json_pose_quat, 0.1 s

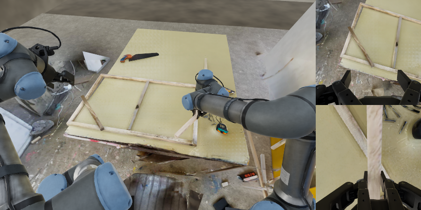R 560 -184 86, -6 0 -100, -57 -82 4, 25. L 372 457 428, 49 0 -87, 20 -97 12, 87. Camera -177 -31 935, 68 8 -72, 12 -99 0
{"right": {"position": [0.560, -0.184, 0.086], "rotation": [0.010, 0.954, -0.298, -0.027], "gripper": 0.025}, "left": {"position": [0.372, 0.457, 0.428], "rotation": [0.031, 0.960, 0.114, 0.253], "gripper": 0.087}}

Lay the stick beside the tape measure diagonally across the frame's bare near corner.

{"right": {"position": [0.557, -0.120, 0.082], "rotation": [0.014, 0.932, -0.360, -0.030], "gripper": 0.000}, "left": {"rotation": [0.032, 0.960, 0.114, 0.253], "gripper": 0.088}}
